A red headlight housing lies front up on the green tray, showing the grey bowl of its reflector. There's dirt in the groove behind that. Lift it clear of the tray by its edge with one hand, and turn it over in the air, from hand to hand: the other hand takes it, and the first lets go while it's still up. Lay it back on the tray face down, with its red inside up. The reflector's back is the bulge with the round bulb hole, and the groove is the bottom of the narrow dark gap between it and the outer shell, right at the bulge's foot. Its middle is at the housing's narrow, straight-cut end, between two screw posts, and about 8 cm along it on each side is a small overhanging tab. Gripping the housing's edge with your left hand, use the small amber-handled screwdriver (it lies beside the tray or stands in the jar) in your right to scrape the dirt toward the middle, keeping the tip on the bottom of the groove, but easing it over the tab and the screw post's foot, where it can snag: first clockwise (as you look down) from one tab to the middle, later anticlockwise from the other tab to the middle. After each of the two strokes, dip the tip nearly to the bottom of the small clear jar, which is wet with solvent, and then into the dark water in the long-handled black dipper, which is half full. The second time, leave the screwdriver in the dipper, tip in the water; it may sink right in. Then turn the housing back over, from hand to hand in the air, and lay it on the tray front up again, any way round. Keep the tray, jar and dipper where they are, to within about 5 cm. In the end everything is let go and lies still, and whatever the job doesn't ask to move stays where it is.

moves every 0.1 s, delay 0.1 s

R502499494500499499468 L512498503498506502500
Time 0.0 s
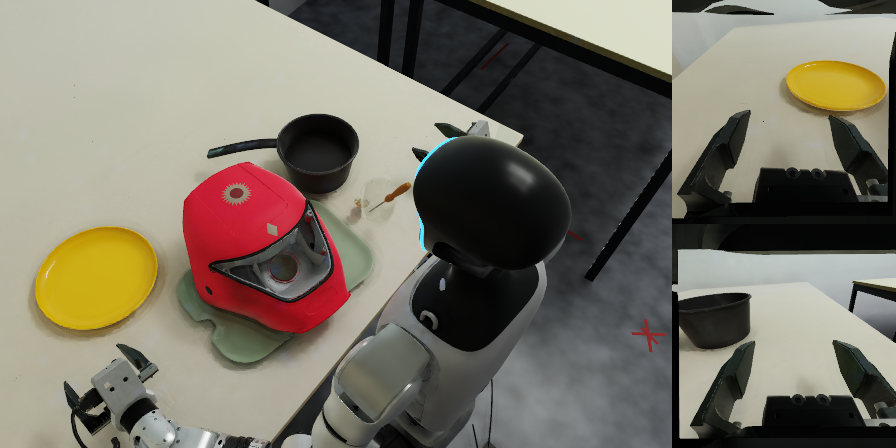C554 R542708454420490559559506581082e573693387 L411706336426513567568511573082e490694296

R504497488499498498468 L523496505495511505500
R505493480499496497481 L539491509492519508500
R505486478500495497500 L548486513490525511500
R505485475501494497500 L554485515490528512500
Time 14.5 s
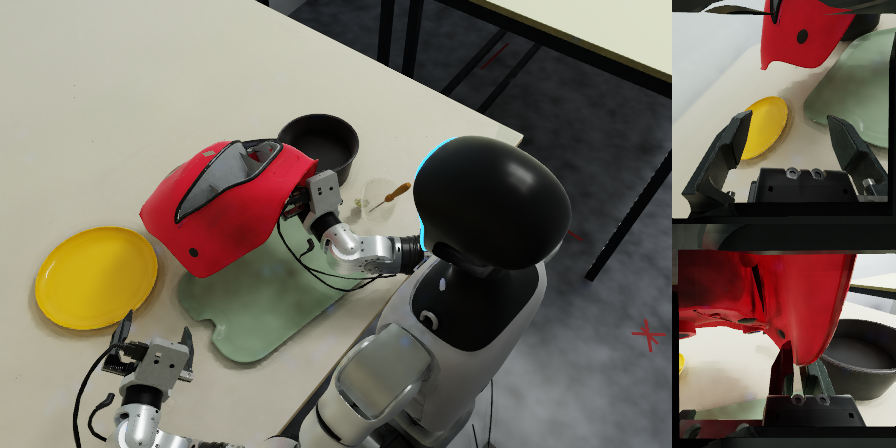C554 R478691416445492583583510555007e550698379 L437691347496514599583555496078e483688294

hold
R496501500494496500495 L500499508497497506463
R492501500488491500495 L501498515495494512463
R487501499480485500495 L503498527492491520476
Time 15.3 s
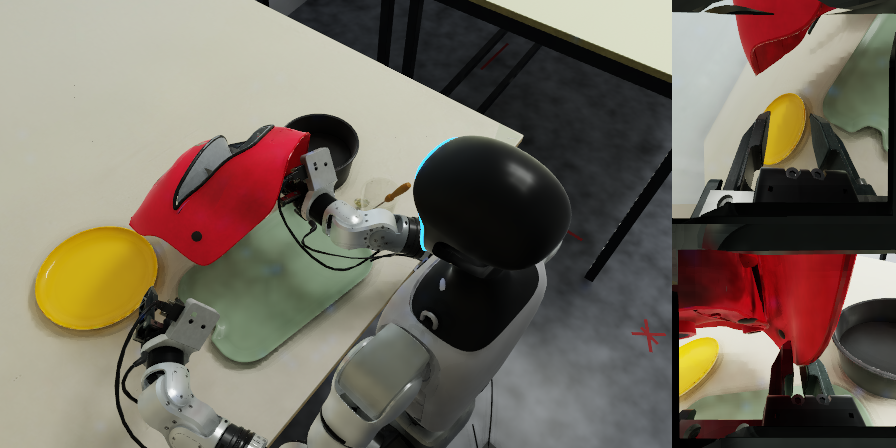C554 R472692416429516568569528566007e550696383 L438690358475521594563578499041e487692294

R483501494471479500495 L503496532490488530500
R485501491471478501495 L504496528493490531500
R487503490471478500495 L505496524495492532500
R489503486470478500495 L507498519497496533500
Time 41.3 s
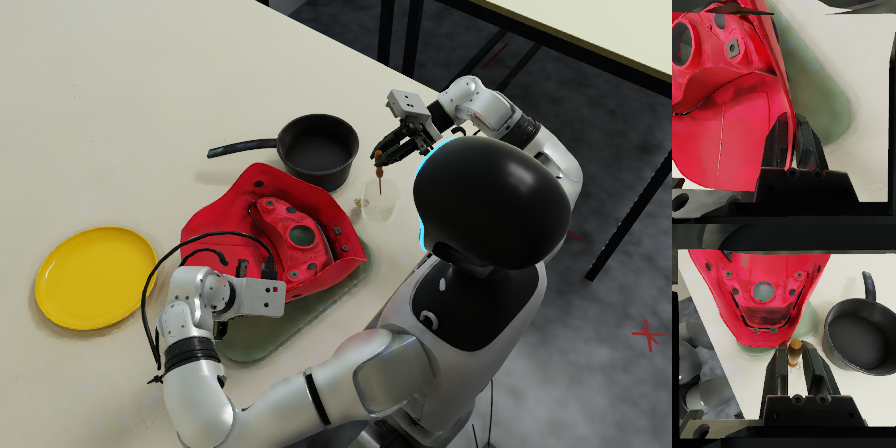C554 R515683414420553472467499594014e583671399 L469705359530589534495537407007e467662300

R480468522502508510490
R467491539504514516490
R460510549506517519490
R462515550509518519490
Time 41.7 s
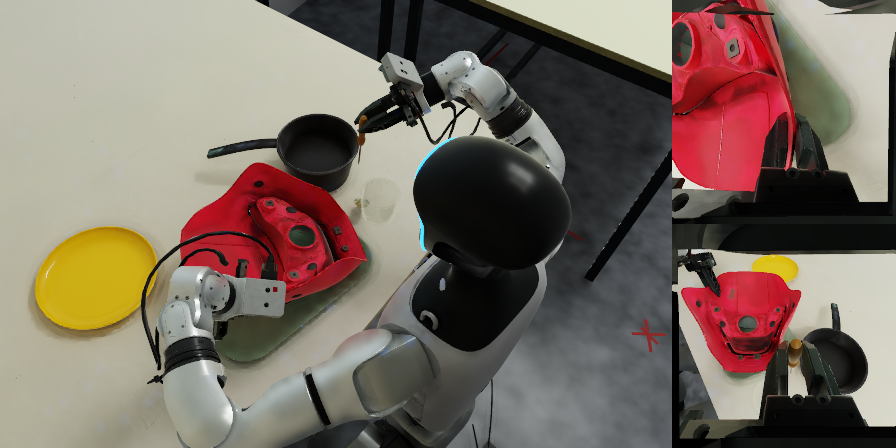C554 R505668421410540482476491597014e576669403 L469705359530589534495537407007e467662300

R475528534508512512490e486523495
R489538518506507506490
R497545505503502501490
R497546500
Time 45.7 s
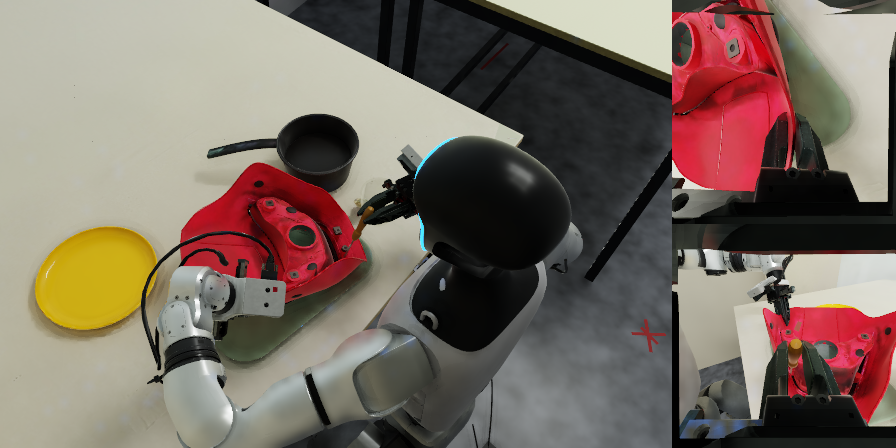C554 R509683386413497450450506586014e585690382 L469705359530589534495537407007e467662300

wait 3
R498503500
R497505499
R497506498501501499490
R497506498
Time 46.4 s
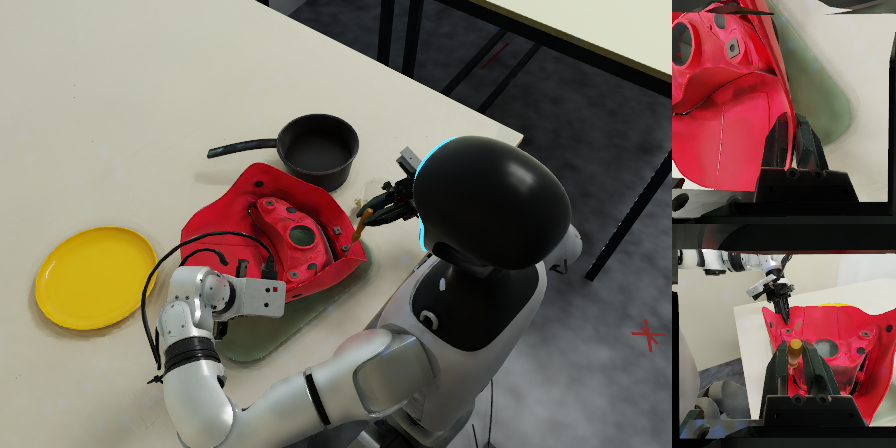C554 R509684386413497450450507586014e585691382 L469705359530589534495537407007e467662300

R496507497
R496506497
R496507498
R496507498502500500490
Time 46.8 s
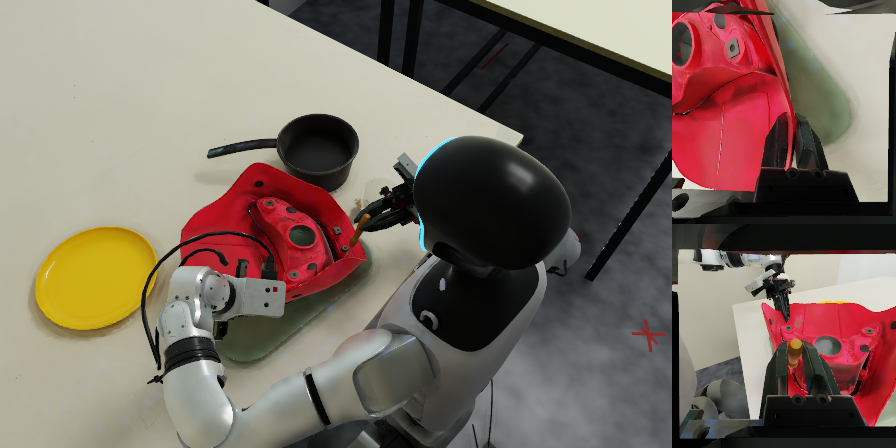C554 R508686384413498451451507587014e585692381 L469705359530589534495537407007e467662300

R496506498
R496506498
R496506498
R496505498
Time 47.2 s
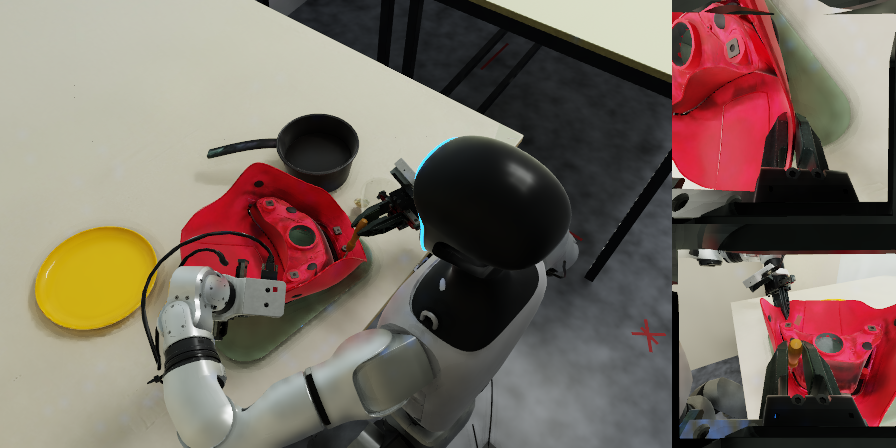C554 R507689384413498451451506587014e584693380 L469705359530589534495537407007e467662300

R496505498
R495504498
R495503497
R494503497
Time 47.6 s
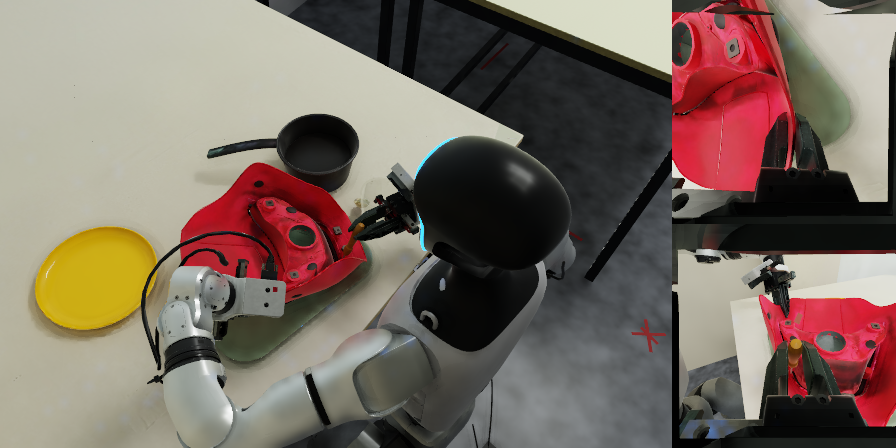C554 R505691383413499451451506587014e583693380 L469705359530589534495537407007e467662300

R494503497
R494503497
R495504497
R496504497
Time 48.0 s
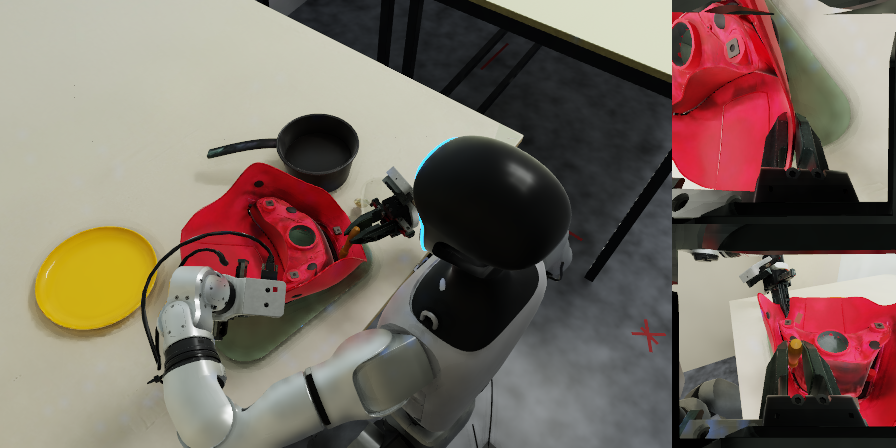C554 R504692382413499451451506587014e582694380 L469705359530589534495537407007e467662300

R496504498
R496505498
R496505497
R500500500
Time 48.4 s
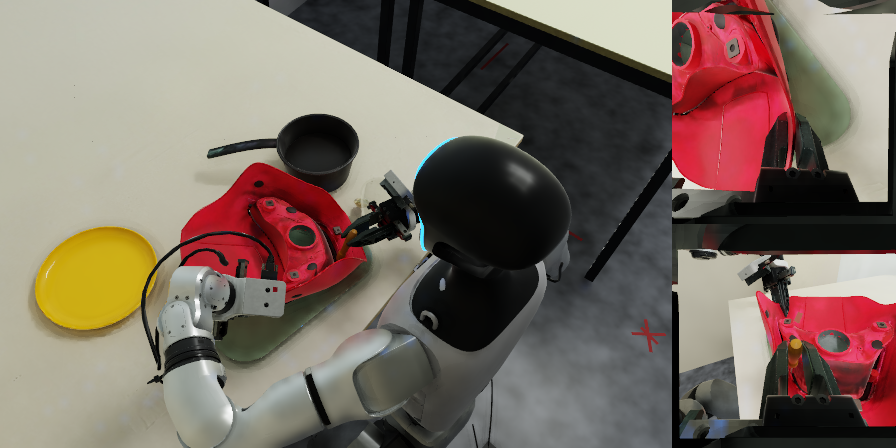C554 R503693382413498451451505587014e581695379 L469705359530589534495537407007e467662300

R500500500500500500490
hold
hold
hold
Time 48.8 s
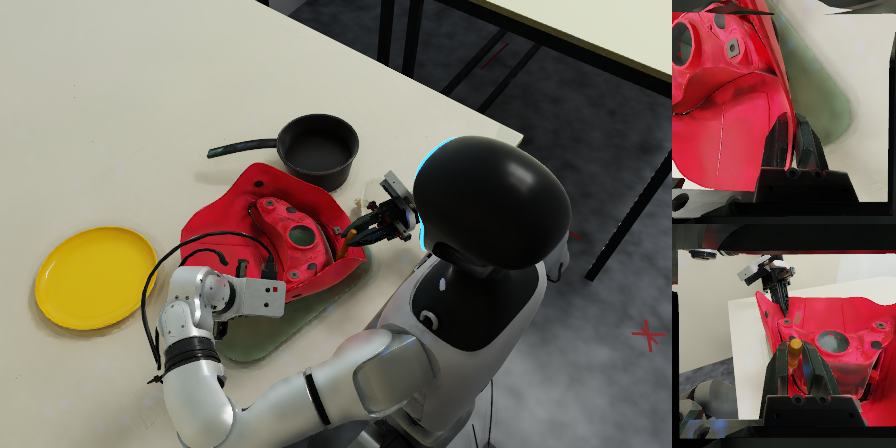C554 R503693382413498451451505587014e581695379 L469705359530589534495537407007e467662300

R502501502500500499490
R504501504500499498490
R504500504
R503501505499500495490
R502501506498500493490
R501500505498500494490
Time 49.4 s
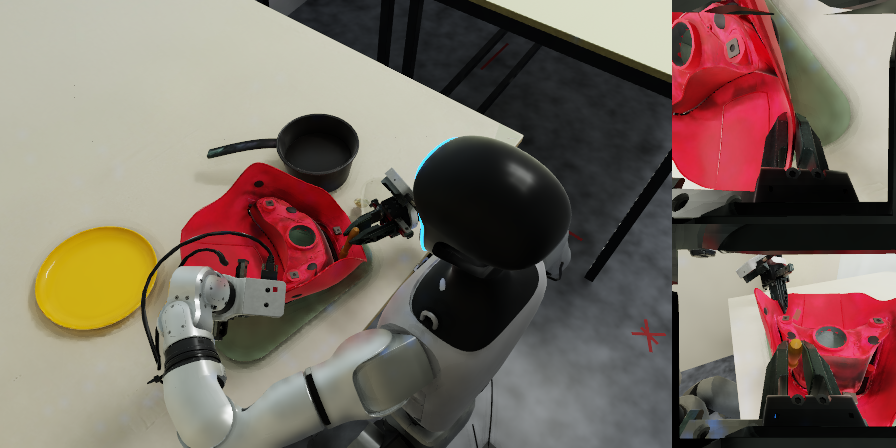C554 R504693384413501451451507587014e581694380 L469705359530589534495537407007e467662300

R501501505498500493490
R501501507497500492490
R501501506498499492490
R500502506498499492490
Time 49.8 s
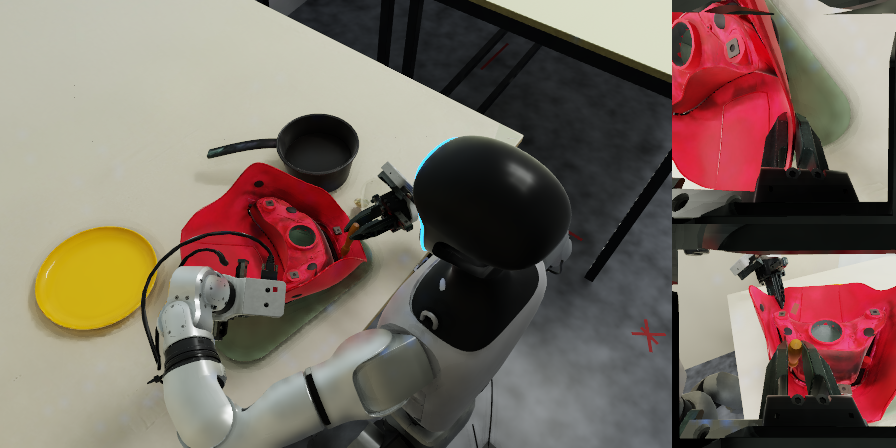C554 R504694386413506451452512587014e582692383 L469705359530589534495537407007e467662300

R499502507498499492490
R499502507498499492490
R498502508498499493490
R498502507499499493490
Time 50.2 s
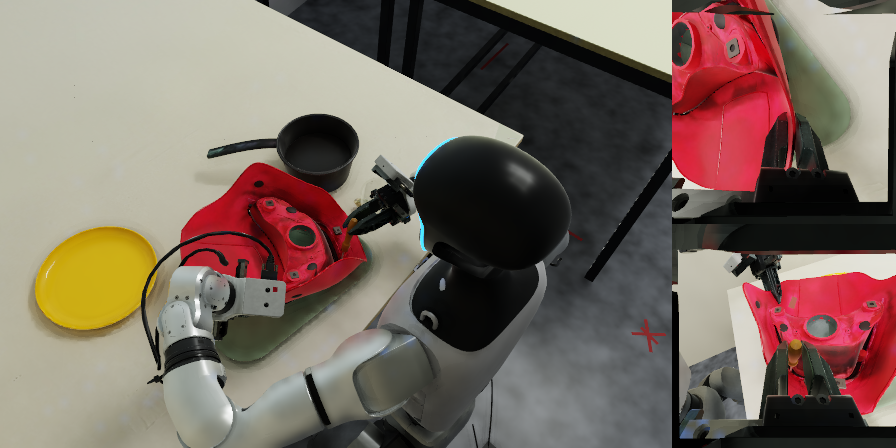C554 R503694388415513450452518586014e581690386 L469705359530589534495537407007e467662300

R498502507499499493490
R497501507500499493490
R497502508500499493490
R497501507500499494490
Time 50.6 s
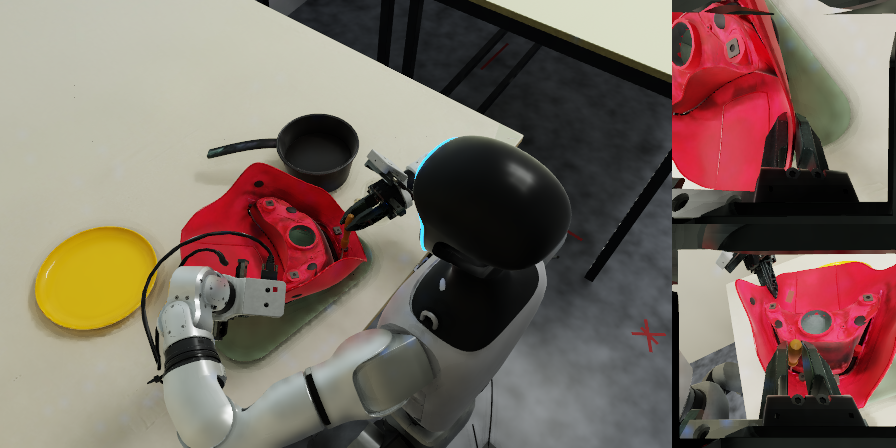C554 R502695390417519448452521585014e579688390 L469705359530589534495537407007e467662300

R497501507500499495490
R496502508500499495490
R497502508501499495490
R497502509501500496490
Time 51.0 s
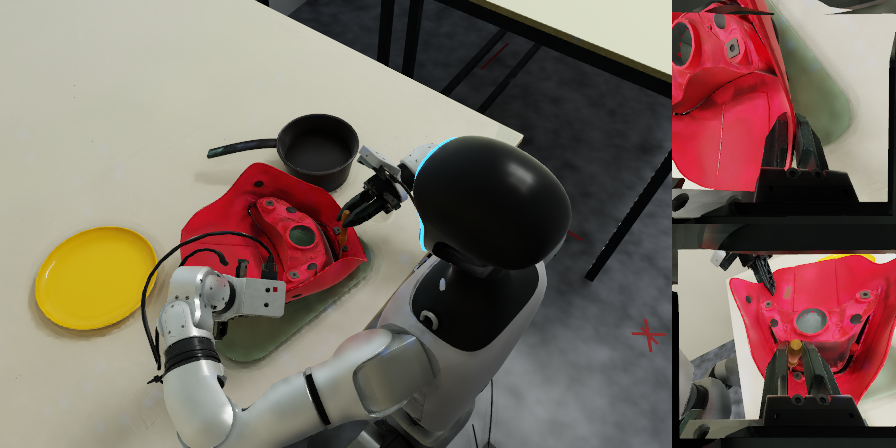C554 R501695392419524447452524584014e576687393 L469705359530589534495537407007e467662300

R497501509502500496490
R497501509502500496490
R497501510502500497490
R497501511
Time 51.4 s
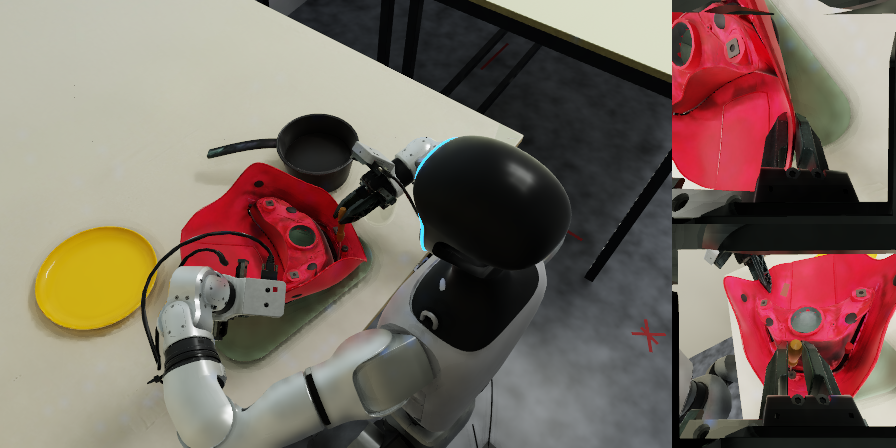C554 R500695394421527446451525584014e574685395 L469705359530589534495537407007e467662300

R497500511502500499490
R497500511503500500490
R497500511504500500490
R497500510504500500490
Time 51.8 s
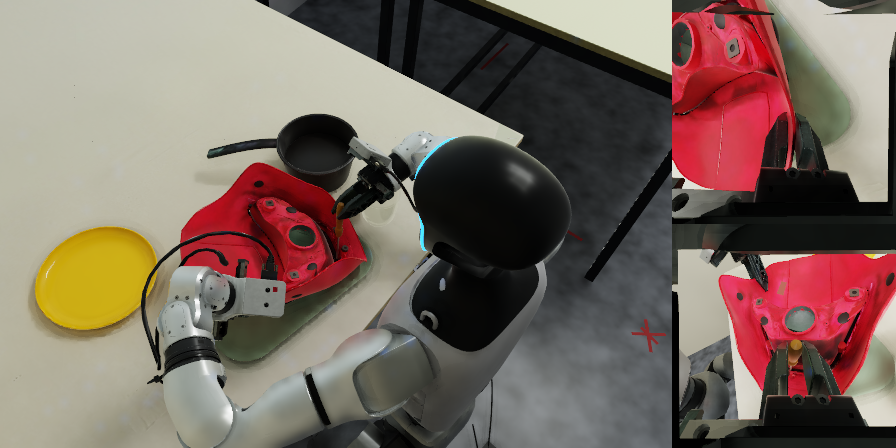C554 R499695396422528445450525583014e572684396 L469705359530589534495537407007e467662300

R496499511505500500490
R496499512505500500490
R496499511505500500490
R497499508504500500490
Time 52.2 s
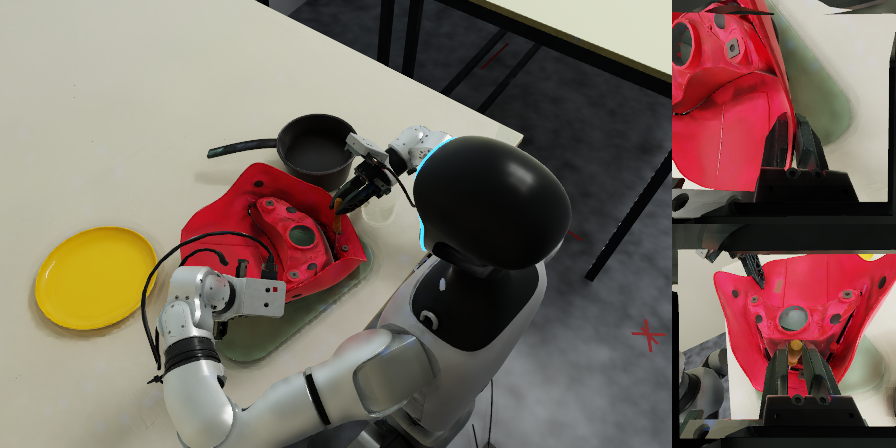C554 R498695398423531444449522583014e570684398 L469705359530589534495537407007e467662300

R498499505
R498499504
R498499504
R498499504
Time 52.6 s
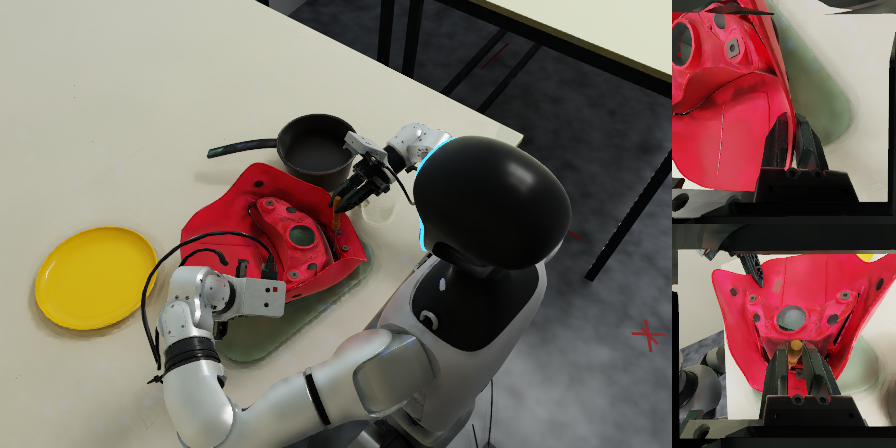C554 R498695399423531444448521583014e569683398 L469705359530589534495537407007e467662300

R499499505
R499499504
R499499503
R499499503
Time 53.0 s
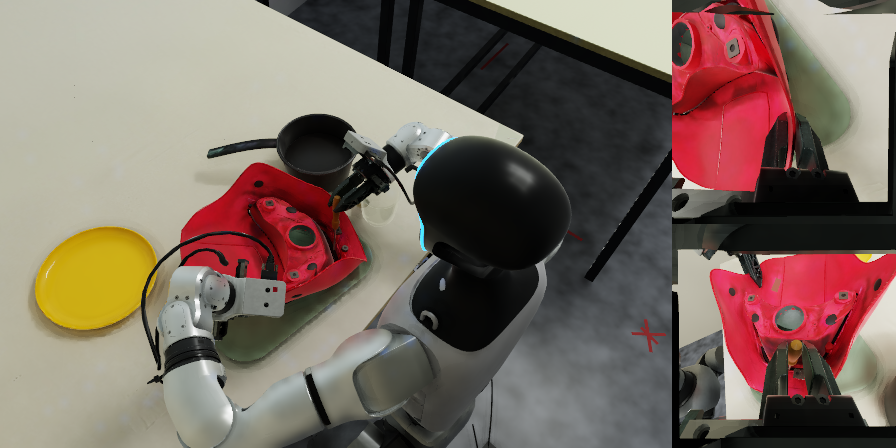C554 R498695399423532444448520583014e569683398 L469705359530589534495537407007e467662300

R500499502
hold
hold
R500487500
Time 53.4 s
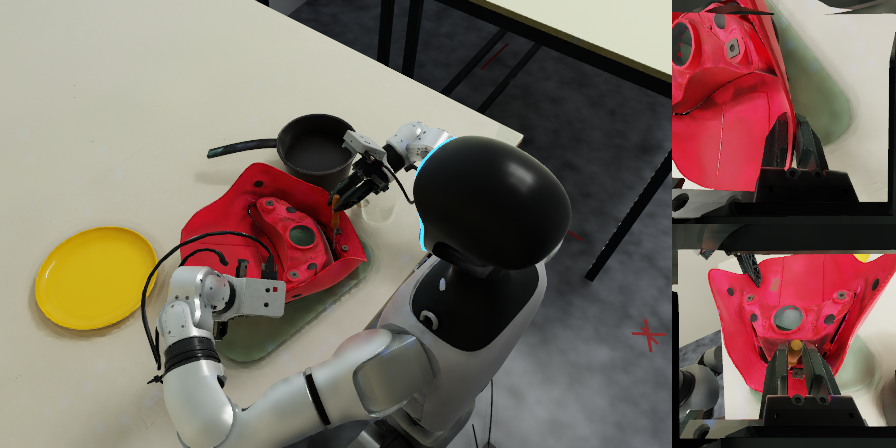C554 R497695400423532445449520584014e569682399 L469705359530589534495537407007e467662300

R500476499500498501490
R503459498500495501490
R505448497500493501490
R522453508507499494490
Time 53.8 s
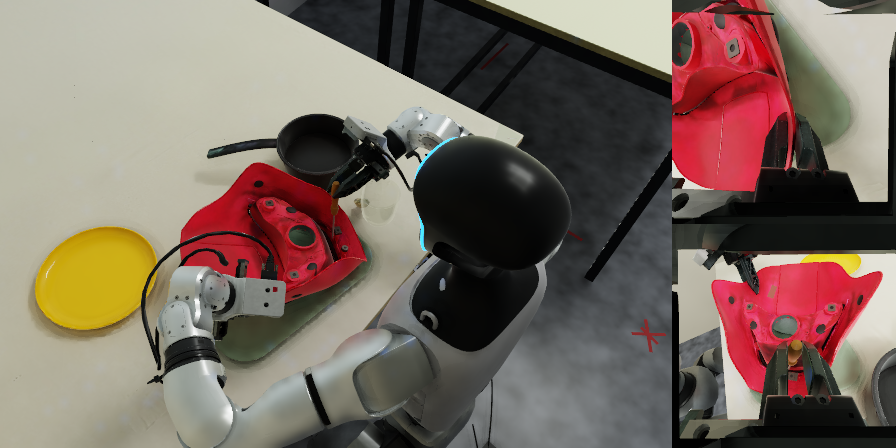C554 R497687402423535447449516585014e570678401 L469705359530589534495537407007e467662300

R537463519514504489490
R545480525518507486490
R543489525519507487490
R527514515512504492490e524485492
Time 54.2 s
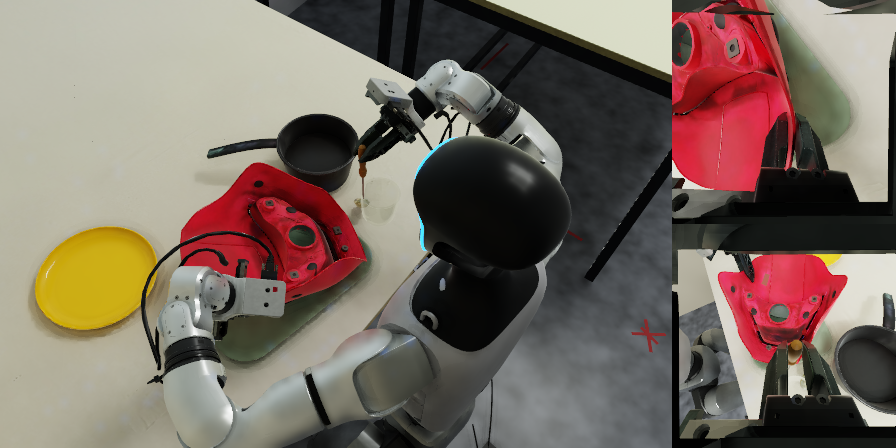C554 R510675411426554460456506590014e576666403 L469705359530589534495537407007e467662300

R511533505505501497490e516503492
R500543496
R498543496499498502490
R499534497
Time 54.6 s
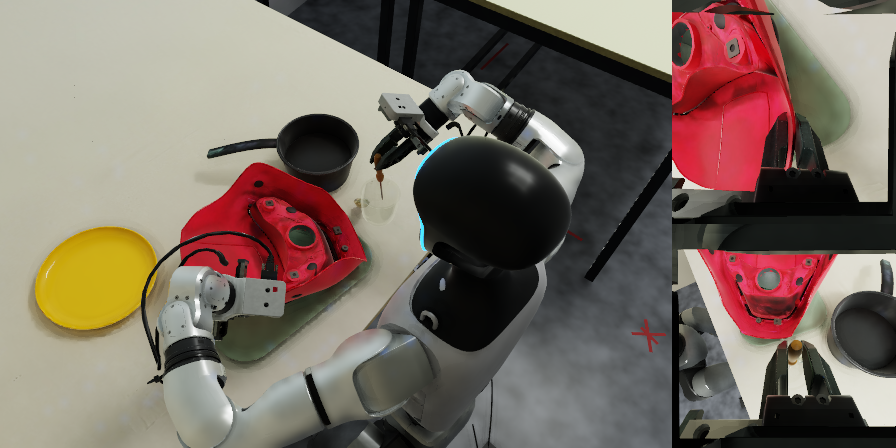C554 R515687413428560467460502591014e582665401 L469705359530589534495537407007e467662300

R500525499
R501513499
R501506499
R501502499
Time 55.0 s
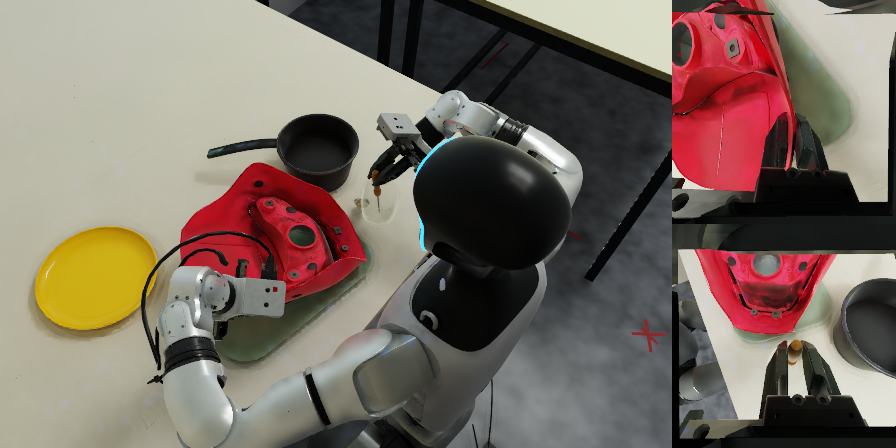C554 R514695413427560467459500591014e582670399 L469705359530589534495537407007e467662300

R501502498
R501501497
R501501497
R500501498
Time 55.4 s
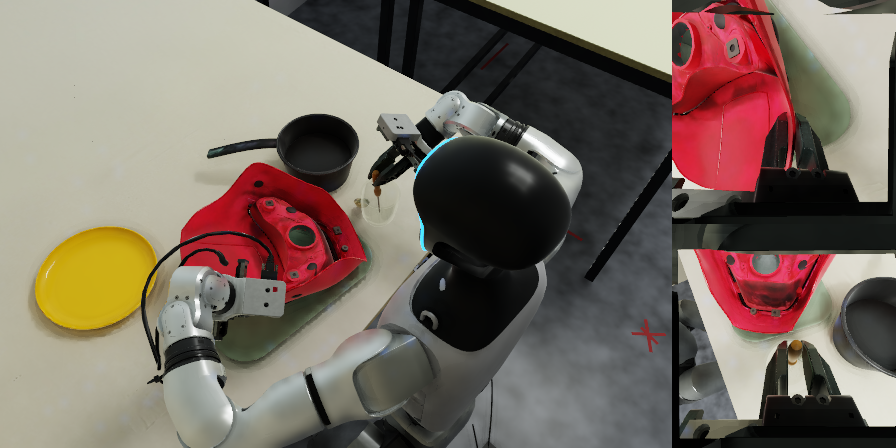C554 R514695413427560467459500591014e582670399 L469705359530589534495537407007e467662300

hold
hold
hold
hold
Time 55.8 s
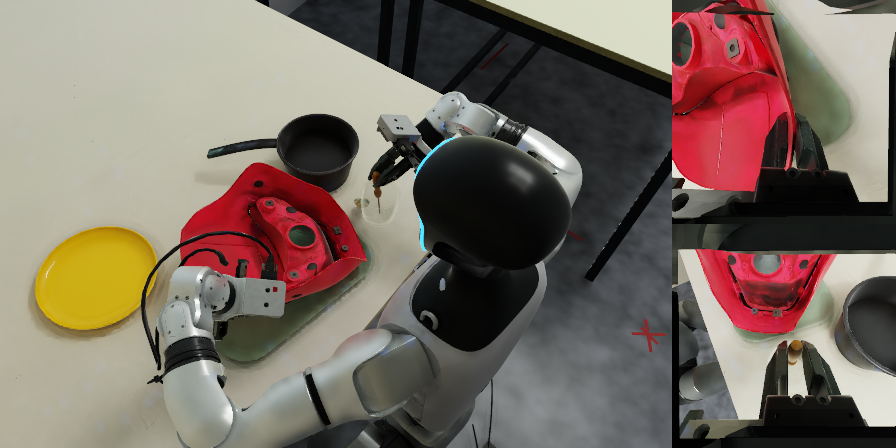C554 R515696413427560467459501591014e582670399 L469705359530589534495537407007e467662300

R500486500
R500473500
R501456500
R500446499
R496444504501501502490
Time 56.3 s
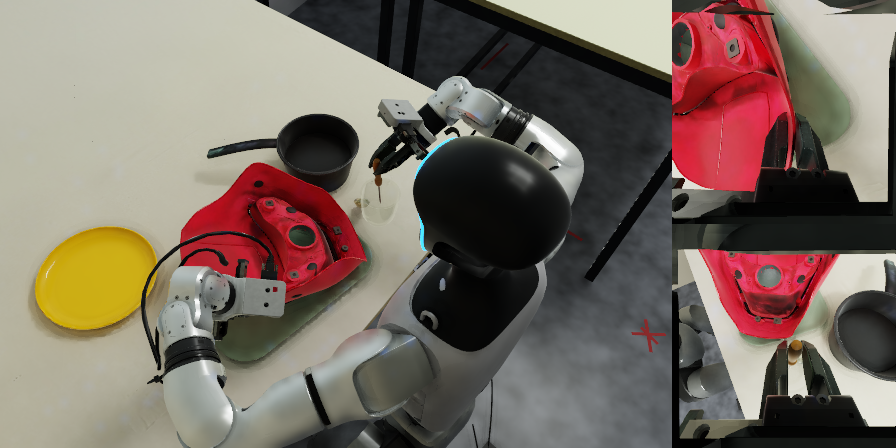C554 R514685413427560467458500591014e581666401 L469705359530589534495537407007e467662300

R491449508502502504490
R477473524508506510490
R464494538514509516490
R461515542517510518490
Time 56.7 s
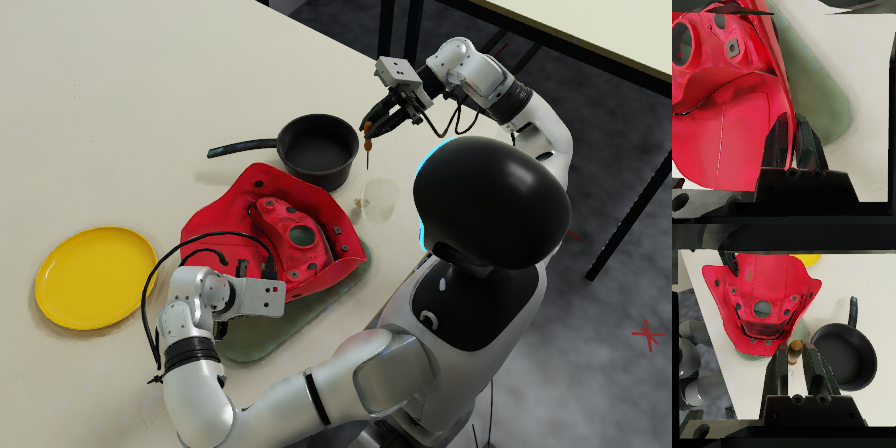C554 R508669417421554471460490591014e576661404 L469705359530589534495537407007e467662300

R464522540518509517490
R480534525512506510490
R491543513507503504490e499519495
R500546505504502500490e504517493
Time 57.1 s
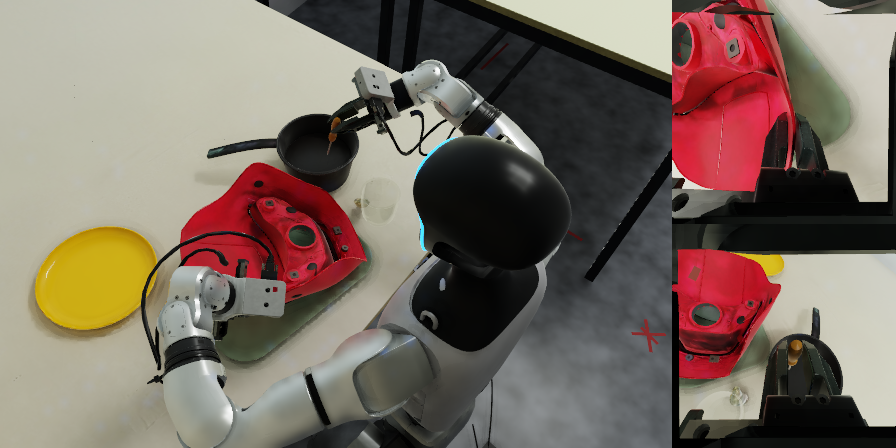C554 R497679428410542486472471591014e570671404 L469705359530589534495537407007e467662300

R499546501
R499539500
R499533501
R500519501
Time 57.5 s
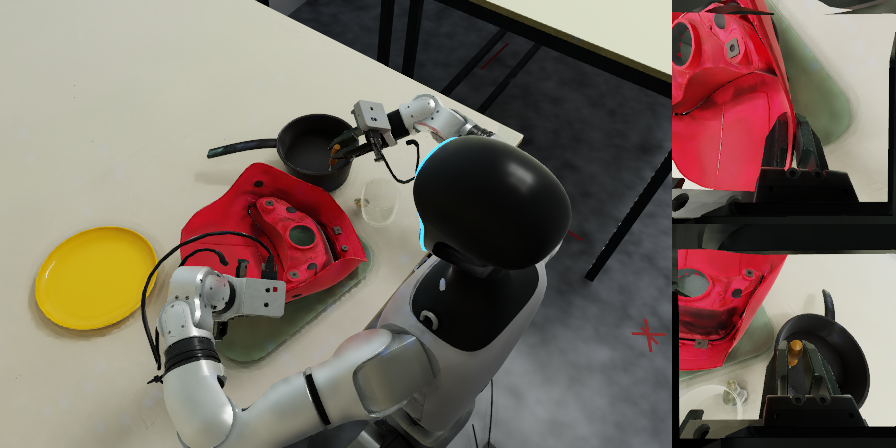C554 R497694428410542487473470591014e570677402 L469705359530589534495537407007e467662300

R500508501
hold
hold
hold
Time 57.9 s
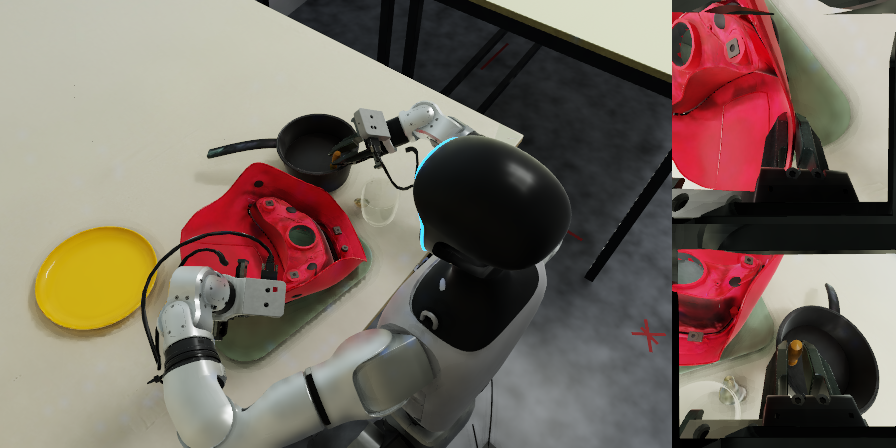C554 R497698429410542488473469591014e569678401 L469705359530589534495537407007e467662300

hold
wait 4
R499499499500499501519
R499500499500499501519
R500500500500500500515
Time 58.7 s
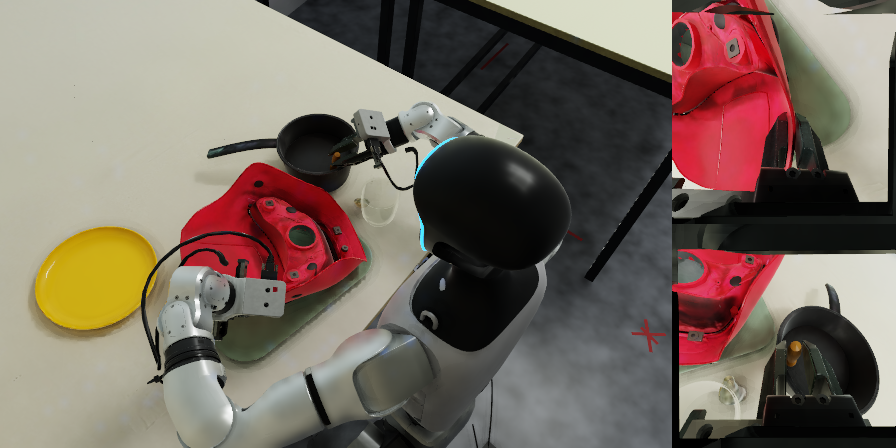C554 R497698428410542488472468591023e569678401 L469705359530589534495537407007e467662300

hold
hold
hold
hold
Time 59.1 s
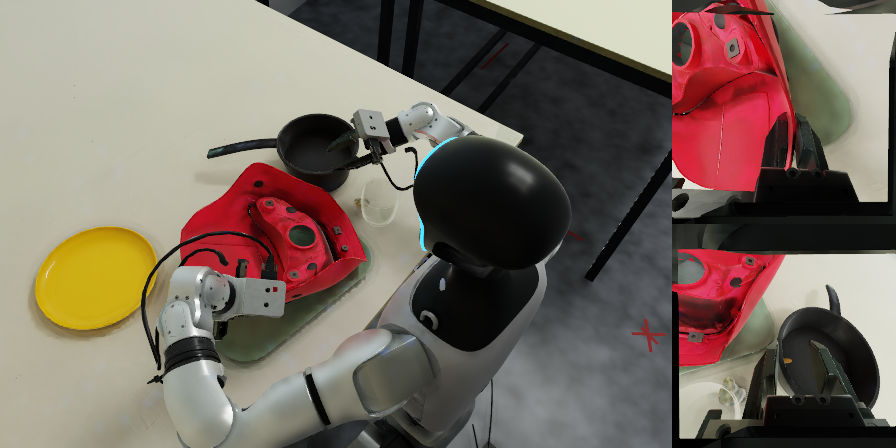C554 R496698428410542487472468591031e569678401 L469705359530589534495537407007e467662300

R505498501 L500497501502500499494
R509497501 L500495501505501498494
R514486501 L500484501506501497494
R516474501 L500472502507501496494
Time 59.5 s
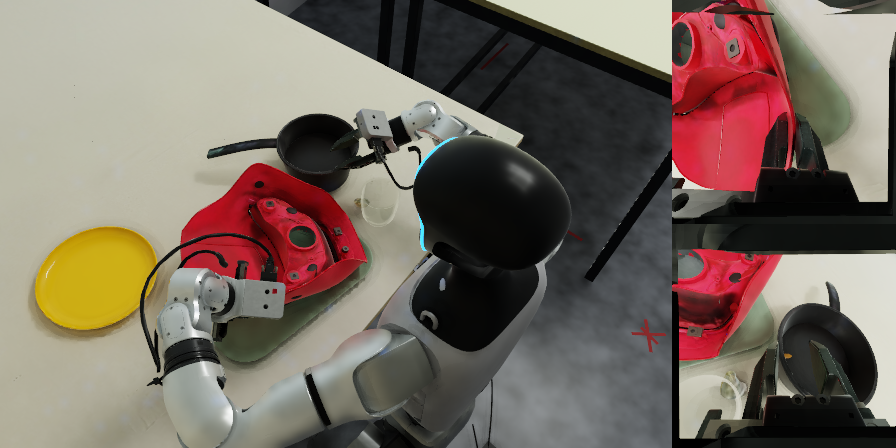C554 R499697429411544488472468591031e571677401 L469705358531589534494538408007e467662300

R513465500492501502509 L496461512514498501494
R508463497485503502509 L493455523521497506494
R502472495477505502505 L489463532529494512494
R499480493473506502500 L487472538533494515494
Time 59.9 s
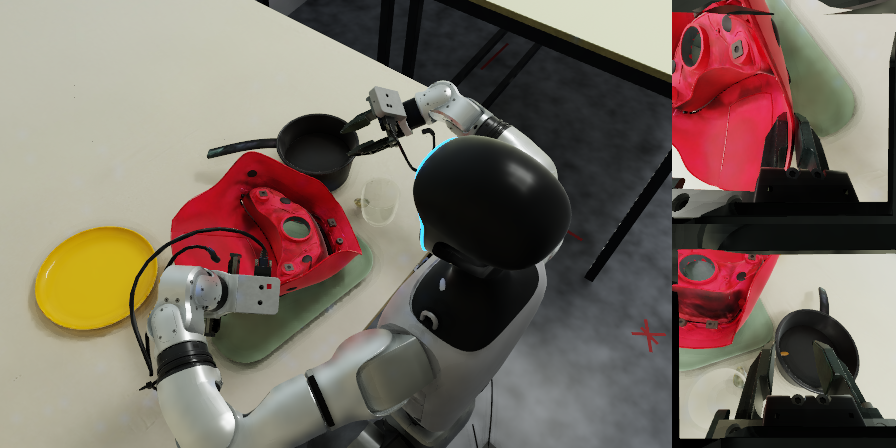C554 R503687429410542486475477594039e574673402 L467696360528585544495548412008e468659297

R497486493470507502500 L482480537534492518494
R498487494469508502500 L481480539535492518494
R497488495469508501500 L480477539536492519494
R497488494469507501500 L480476539536492520494
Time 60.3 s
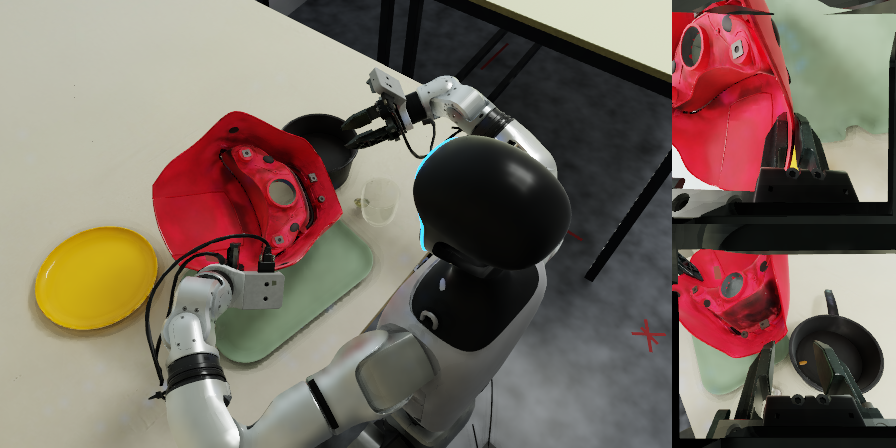C554 R502682427409536482484510598040e574671403 L463693370509569572491572432008e469661294

R495489494471507501500 L480474537537492521494
R495491494472507501500 L481473534537492521494
R492492494474506500500 L483471531537492521494
R490492494475506499500 L484471528536491521494
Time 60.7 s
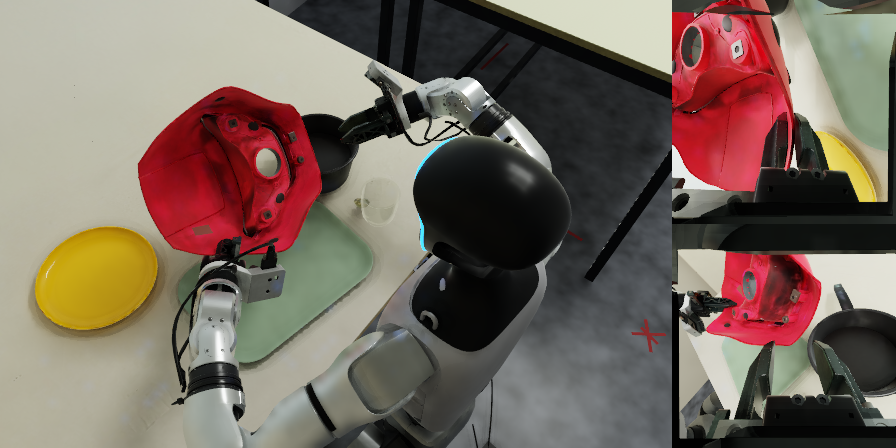C554 R500679425407530479493541591040e572671403 L457691382490539592480589460008e471670295

R487493494477506498500 L484473524535491521494
R486495493479505498500 L484475521535490522494
R485495493480504498500 L485474518535490522494
R485495493480504498500 L488476517534491522494
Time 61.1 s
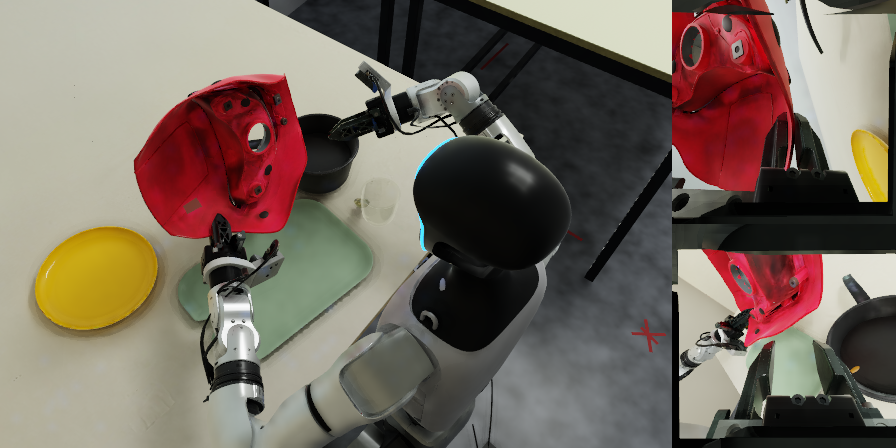C554 R496677423406528479501563578040e567671404 L453687391476500597464593491008e474682302

R485495494481504497500 L488476515533490523494
R485495493481504497500 L490475515533490523494
R487495494483504498500 L492478512528491521494
R489496494485503499500e491501500 L494481509523493518494
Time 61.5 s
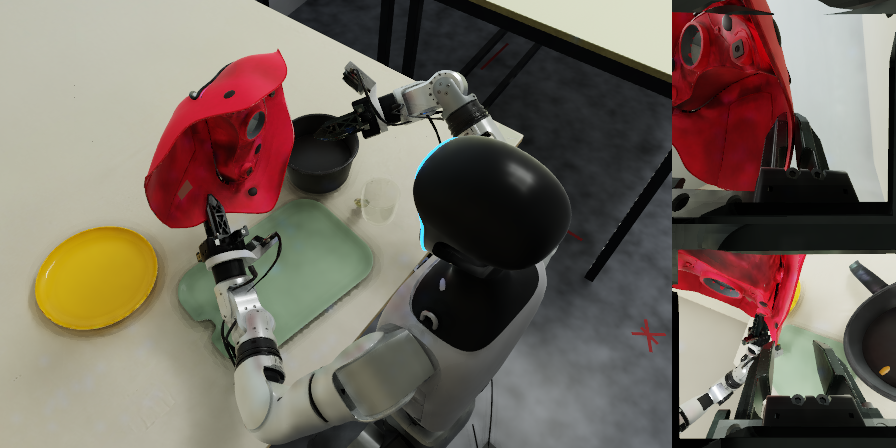C554 R490676422406528479509578563040e561672405 L449683397469460586445582518008e480690316

R493495496491501500500e497498501 L496487503514496512494
R496496497496500500500 L500488500508499508494
R498498498 L502489499505500505494
R499498498 L505486501505501504494
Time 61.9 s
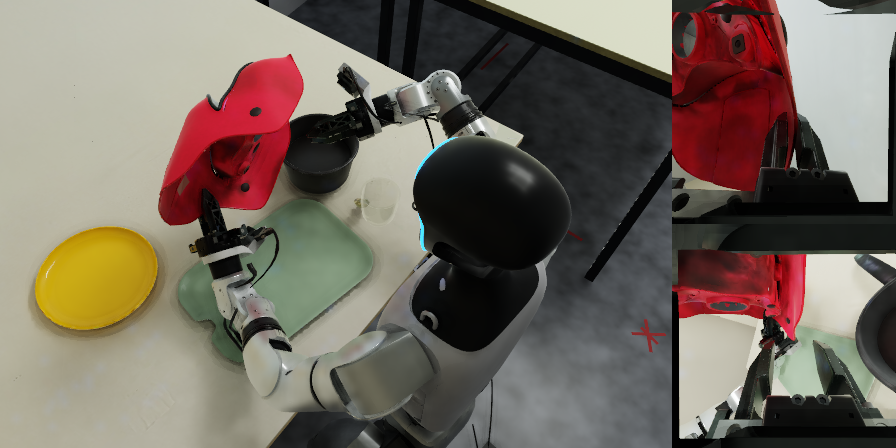C554 R488676421406528478512583555040e559673405 L447682399469447579436573524008e482690326

R499498498 L504487502504501503494
R499498499 L505486502504502503494
R499499499 L505488502504502503494
L504492501503501502494
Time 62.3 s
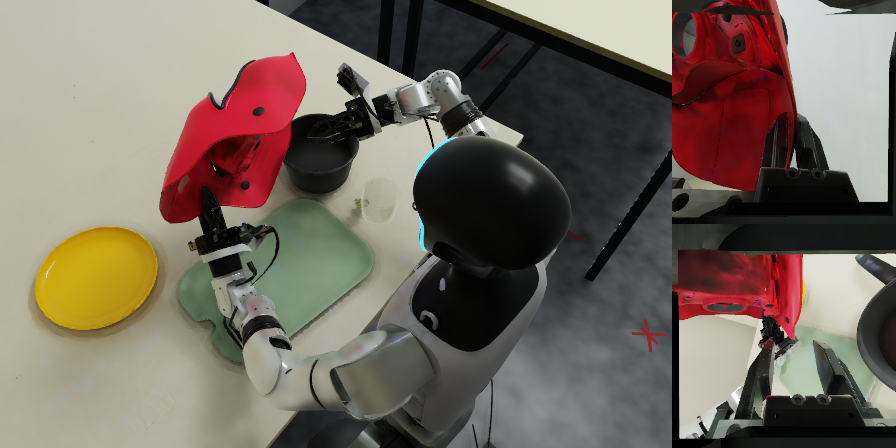C554 R488675420406527478511583554040e559672405 L448680399471444578434571526008e482690326

L502497501
hold
hold
hold
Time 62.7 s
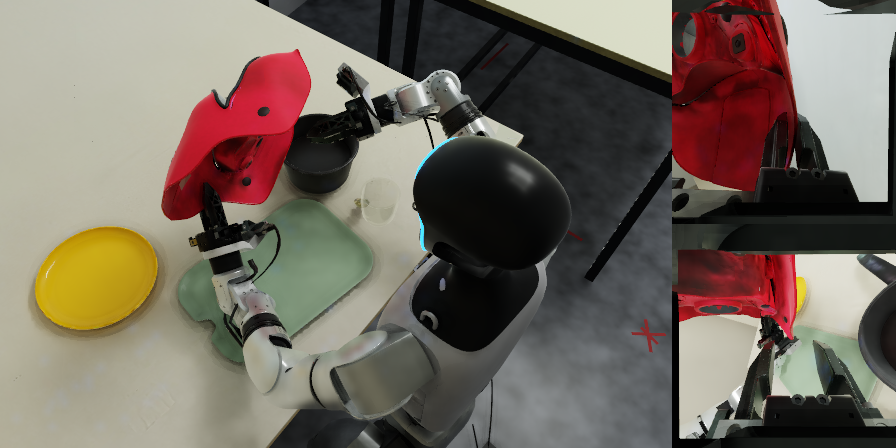C554 R488675420406527478511583554040e559672405 L448679399472442577434569528008e482690327

hold
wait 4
R486501499500498501500
R473503499501496501500
R466507498501497500500
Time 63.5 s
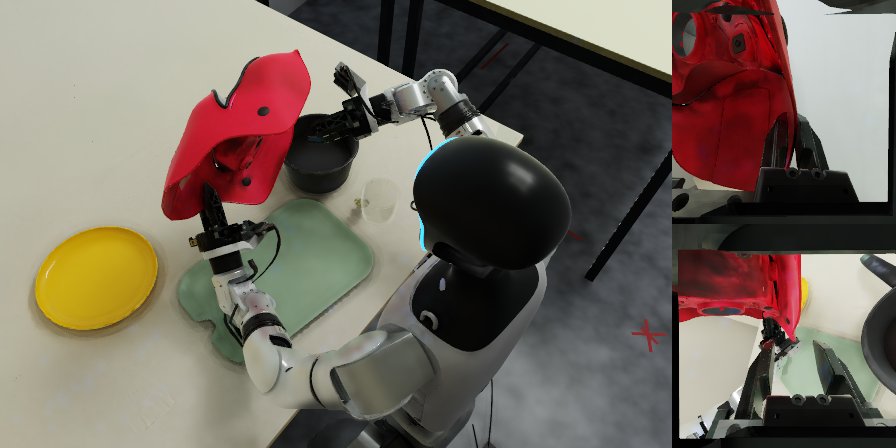C554 R485674420406525476508583555040e557672405 L448679399471442577434570528008e482690327

R468514497
R471513496
R471511494
R482508497501500500485
